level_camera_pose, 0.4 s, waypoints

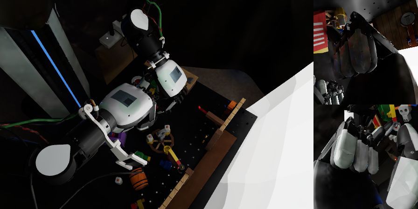R -54 504 239, -11 85 51, -68 31 -66, 22, tips 39 95 69, 40 48 74, 24 75 5, 40 72 -8, 55 71 -20. L -18 582 315, -49 70 -52, 85 27 -45, 42, tips 17 -106 82, 17 -37 84, 14 -73 18, 31 -74 7, 48 -74 -3. Camera 665, 0 88 48, 100 0 0
R486626310489585551432531434022t500500500i500500500m500500500r500500500l500500500 L495645329451570448585527455042t500500500i500500500m500500500r500500500l500500500

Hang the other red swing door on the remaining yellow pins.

R489632317487582555433534434019t500501500i500499500 L493645329443557441582529450000
